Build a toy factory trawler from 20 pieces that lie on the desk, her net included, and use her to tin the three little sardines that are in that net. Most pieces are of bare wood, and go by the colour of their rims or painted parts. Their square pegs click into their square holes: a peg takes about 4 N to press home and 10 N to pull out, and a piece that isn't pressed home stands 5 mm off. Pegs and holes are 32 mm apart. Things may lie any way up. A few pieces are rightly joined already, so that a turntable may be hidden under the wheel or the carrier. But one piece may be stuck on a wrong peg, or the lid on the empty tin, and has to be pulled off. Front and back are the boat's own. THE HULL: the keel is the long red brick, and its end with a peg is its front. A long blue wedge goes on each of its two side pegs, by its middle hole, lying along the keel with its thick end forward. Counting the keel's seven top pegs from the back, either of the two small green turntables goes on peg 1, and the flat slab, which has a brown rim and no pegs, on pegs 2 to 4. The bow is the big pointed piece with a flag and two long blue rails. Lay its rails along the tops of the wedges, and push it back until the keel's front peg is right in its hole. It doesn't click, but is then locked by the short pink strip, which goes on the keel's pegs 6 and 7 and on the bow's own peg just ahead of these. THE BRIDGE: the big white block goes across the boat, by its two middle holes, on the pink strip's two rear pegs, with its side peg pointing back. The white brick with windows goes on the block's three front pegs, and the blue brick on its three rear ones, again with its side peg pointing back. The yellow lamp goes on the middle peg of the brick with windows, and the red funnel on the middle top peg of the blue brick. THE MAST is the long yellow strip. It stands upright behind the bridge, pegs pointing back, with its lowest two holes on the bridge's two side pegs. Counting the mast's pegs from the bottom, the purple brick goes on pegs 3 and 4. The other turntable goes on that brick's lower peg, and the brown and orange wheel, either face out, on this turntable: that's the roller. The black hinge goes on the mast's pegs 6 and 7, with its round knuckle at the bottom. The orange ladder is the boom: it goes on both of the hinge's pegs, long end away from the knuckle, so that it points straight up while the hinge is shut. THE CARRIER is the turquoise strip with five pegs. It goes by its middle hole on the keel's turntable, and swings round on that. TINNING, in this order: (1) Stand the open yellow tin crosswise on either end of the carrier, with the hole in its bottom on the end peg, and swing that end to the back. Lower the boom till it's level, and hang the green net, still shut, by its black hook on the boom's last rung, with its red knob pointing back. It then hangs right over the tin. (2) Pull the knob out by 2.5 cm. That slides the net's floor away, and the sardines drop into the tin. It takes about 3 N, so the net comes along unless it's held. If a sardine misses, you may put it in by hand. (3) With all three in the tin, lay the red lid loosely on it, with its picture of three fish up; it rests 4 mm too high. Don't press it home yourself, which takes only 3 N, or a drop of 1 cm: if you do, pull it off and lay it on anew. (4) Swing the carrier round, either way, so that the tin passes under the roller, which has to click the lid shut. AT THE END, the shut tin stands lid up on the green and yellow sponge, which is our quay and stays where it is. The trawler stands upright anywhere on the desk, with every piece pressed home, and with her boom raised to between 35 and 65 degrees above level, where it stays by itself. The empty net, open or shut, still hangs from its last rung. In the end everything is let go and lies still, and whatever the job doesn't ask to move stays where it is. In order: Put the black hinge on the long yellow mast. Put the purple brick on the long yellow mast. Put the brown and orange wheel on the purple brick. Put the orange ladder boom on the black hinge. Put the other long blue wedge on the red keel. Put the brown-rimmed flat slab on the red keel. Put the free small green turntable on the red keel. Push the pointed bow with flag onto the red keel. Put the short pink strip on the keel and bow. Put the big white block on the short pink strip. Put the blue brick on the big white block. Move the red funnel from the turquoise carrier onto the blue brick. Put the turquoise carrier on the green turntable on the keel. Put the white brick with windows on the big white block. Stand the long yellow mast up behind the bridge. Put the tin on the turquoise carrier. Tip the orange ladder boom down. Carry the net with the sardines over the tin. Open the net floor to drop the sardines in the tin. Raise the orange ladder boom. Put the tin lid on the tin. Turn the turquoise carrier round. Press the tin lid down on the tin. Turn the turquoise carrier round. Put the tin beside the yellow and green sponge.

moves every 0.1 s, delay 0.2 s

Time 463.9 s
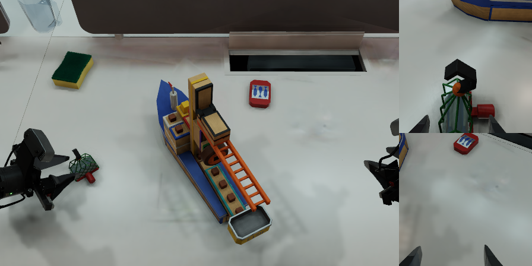C556 R575633329461564566586500551051 L433669346570548553560501420047

L502505506
L502505505
L502505506
L501503505
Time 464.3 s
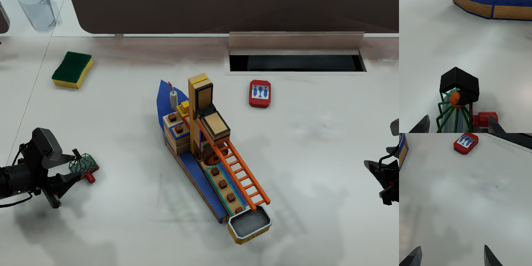C556 R575633329461564566586500551051 L435671348569549553560501420047

L499501503
L498499502
L498500502501500501460
L498500502500500501460
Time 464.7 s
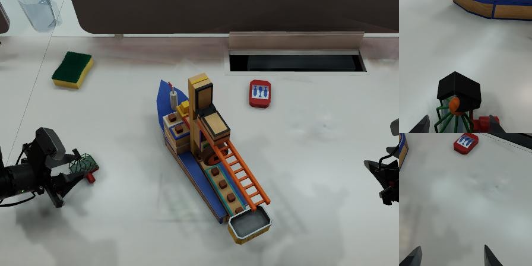C556 R575633329461564566586500551051 L436672348569549553560501420047

L498500502500500501467
L499501501500499501472
L499501501500499501472
L498501501500499501472
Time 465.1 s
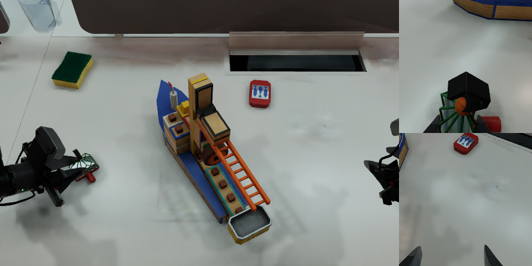C556 R575633329461564566586500551051 L436672349569549553560501420028

L498500501
L498500501
L498500501
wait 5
L499493501
L499485501
L500475491
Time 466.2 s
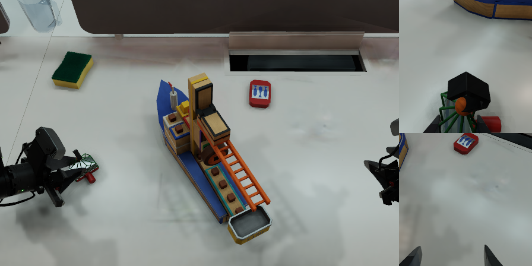C556 R575633329461564566586500551051 L436671349568550553561501421028

L501471480500501499490
L508471465499502499490
L517471455499503499490
L522476458499504498490
